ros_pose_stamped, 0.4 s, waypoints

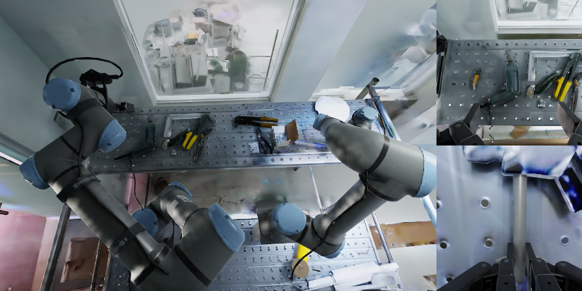R 392 -662 468, 0 0 -100, -100 4 0, 15. L 375 346 881, 49 2 -87, 2 -100 -1, 88. Camera -117 -4 1531, 46 -2 -89, -4 -100 0
right_pose: {position: {x: 0.3919, y: -0.6623, z: 0.4675}, orientation: {x: 0.694, y: -0.720, z: 0.000, w: 0.000}}
right_gripper: {position: 0.0147}
left_pose: {position: {x: 0.3750, y: 0.3459, z: 0.8812}, orientation: {x: -0.967, y: -0.008, z: -0.254, w: 0.009}}
left_gripper: {position: 0.0876}

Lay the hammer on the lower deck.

right_pose: {position: {x: 0.3865, y: -0.6745, z: 0.5160}, orientation: {x: 0.693, y: -0.721, z: -0.003, w: 0.001}}
right_gripper: {position: 0.0005}
